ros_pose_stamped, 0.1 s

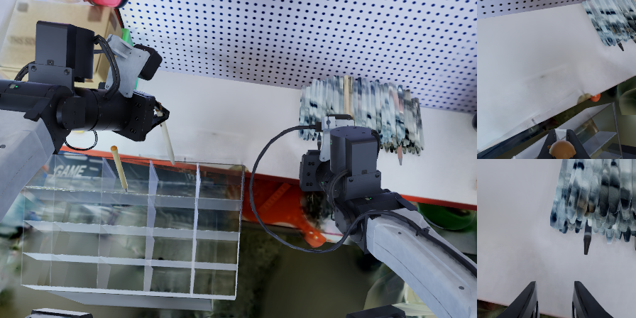R 329 -179 79, 73 7 -68, 5 -100 -5, 25. L 348 106 192, 45 -55 -70, -51 -80 30, 8. Camera -2 1 701, 46 -4 -89, -1 -100 4
right_pose: {position: {x: 0.3289, y: -0.1793, z: 0.0788}, orientation: {x: -0.916, y: -0.015, z: -0.400, w: 0.033}}
right_gripper: {position: 0.0255}
left_pose: {position: {x: 0.3478, y: 0.1063, z: 0.1918}, orientation: {x: 0.899, y: -0.205, z: 0.306, w: 0.238}}
left_gripper: {position: 0.0076}

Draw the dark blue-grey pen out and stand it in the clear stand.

right_pose: {position: {x: 0.3318, y: -0.1948, z: 0.0722}, orientation: {x: -0.932, y: 0.039, z: -0.361, w: -0.006}}
right_gripper: {position: 0.0259}
left_pose: {position: {x: 0.3353, y: 0.1434, z: 0.1931}, orientation: {x: 0.887, y: -0.229, z: 0.362, w: 0.170}}
left_gripper: {position: 0.0000}
